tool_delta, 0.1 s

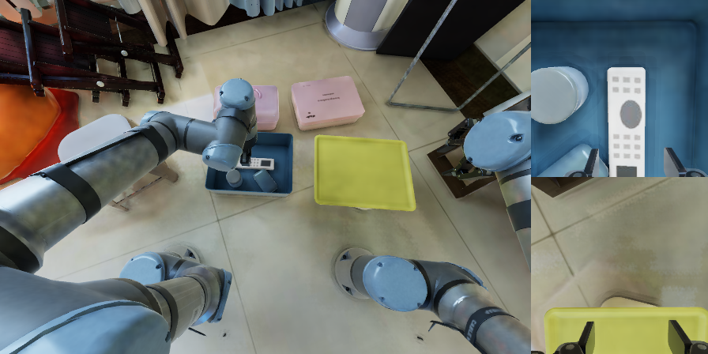R 472 504 209, 0 100 0, -8 0 -100, 63. L -62 675 308, 0 100 0, 6 0 100, 57. Camera 766, 0 95 31, 100 0 0

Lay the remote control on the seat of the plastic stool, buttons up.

R500500500500500500501 L500499515500500500499
